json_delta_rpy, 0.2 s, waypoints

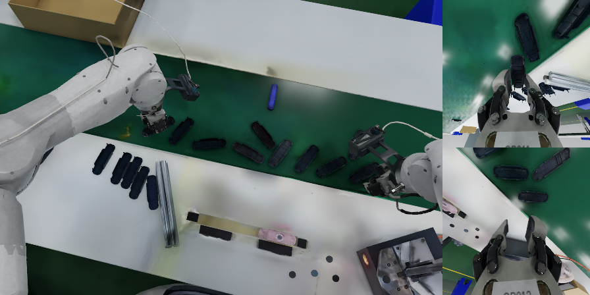R 480 -301 100, 18 18 -97, 71 -71 1, 37. L 528 240 49, -1 0 -100, -75 -67 1, 27. Camera 135 -21 975, 37 9 -92, 23 -97 0

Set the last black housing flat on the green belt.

{"right": {"position": {"x": -0.5, "y": 0.8, "z": 0.0}, "rotation": {"roll": 0.3, "pitch": 0.0, "yaw": 0.2}}, "left": {"position": {"x": 10.3, "y": 16.4, "z": -32.1}, "rotation": {"roll": 0.1, "pitch": -0.2, "yaw": 0.4}, "grip": 0.10}}
